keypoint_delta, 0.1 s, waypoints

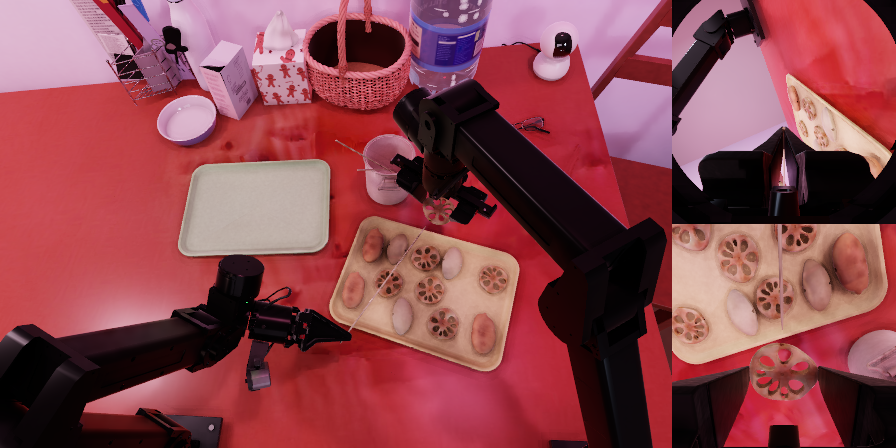R 111 646 384, 6 100 7, -77 0 64, 56. L -49 681 185, 94 31 -12, -25 91 33, 1. Camera 778, -8 87 49, 100 9 0

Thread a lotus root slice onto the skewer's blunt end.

R495500496500500505508501501 L500501500501494499499502502
